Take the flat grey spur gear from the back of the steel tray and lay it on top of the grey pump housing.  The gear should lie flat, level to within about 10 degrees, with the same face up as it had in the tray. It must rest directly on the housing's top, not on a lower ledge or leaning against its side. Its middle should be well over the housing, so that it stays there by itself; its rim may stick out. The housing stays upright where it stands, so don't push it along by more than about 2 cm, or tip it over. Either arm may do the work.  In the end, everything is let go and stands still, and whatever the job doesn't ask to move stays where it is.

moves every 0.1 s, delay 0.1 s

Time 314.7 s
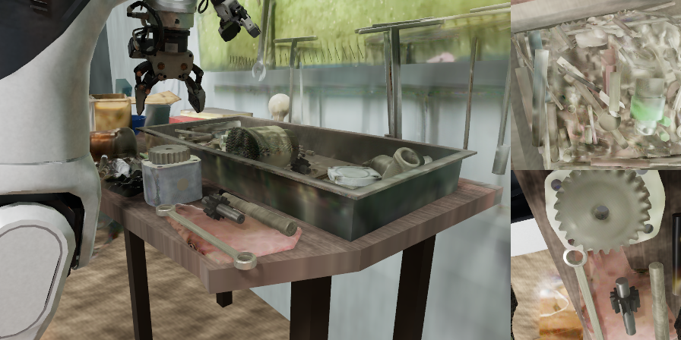C517 R461531429488598518589503546099e529460370 L495496535550582527550498414120e390471516

hold
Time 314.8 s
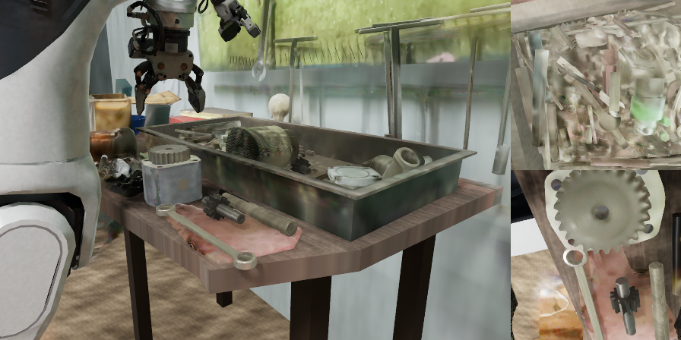C517 R461531429488598518589503546099e529460370 L495496535550582527550498414120e390471516

done
